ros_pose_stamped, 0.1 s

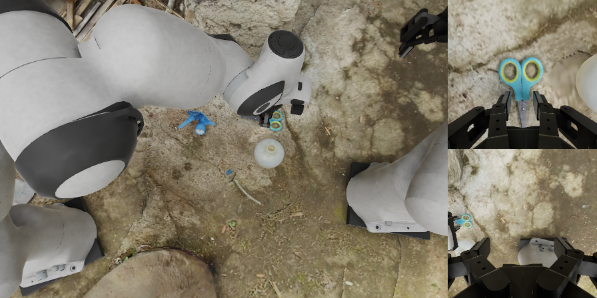R 215 -418 335, 0 0 -100, -33 -94 0, 85. L 262 -149 29, 0 0 -100, -96 29 0, 30. Camera -81 11 853, 30 -4 -95, -13 -99 0
right_pose: {position: {x: 0.2153, y: -0.4179, z: 0.3354}, orientation: {x: 0.986, y: -0.169, z: -0.002, w: 0.001}}
right_gripper: {position: 0.0849}
left_pose: {position: {x: 0.2620, y: -0.1494, z: 0.0294}, orientation: {x: 0.595, y: -0.804, z: -0.001, w: 0.002}}
left_gripper: {position: 0.0305}

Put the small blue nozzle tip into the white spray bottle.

right_pose: {position: {x: 0.2151, y: -0.4181, z: 0.3353}, orientation: {x: 0.986, y: -0.169, z: -0.002, w: 0.001}}
left_pose: {position: {x: 0.2442, y: -0.1329, z: 0.0803}, orientation: {x: 0.455, y: -0.890, z: 0.000, w: -0.001}}
left_gripper: {position: 0.0263}
